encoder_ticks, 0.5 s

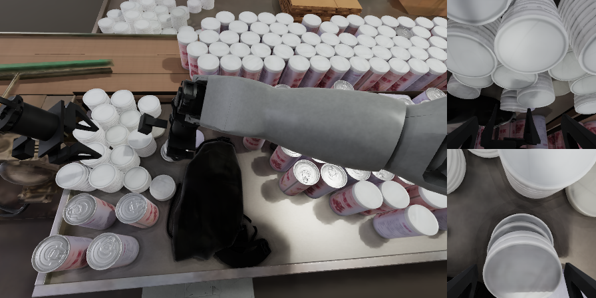R joints -56 -30 90 84 -22 -43 39, 536 23 39, 1 33 -95, 100 -5 0, 78. L joints 66 64 -97 -103 -139 -28 -32, 510 202 125, 12 -46 -88, 97 25 0, 76. Camera 259 -60 550, 45 -9 -89, -8 -100 6
1410,1705,3067,3009,1800,1559,2492,78,2796,2772,943,879,465,1726,1689,76

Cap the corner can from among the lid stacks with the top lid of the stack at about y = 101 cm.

1410,1705,3067,3009,1800,1559,2492,67,2796,2772,943,879,465,1726,1689,77
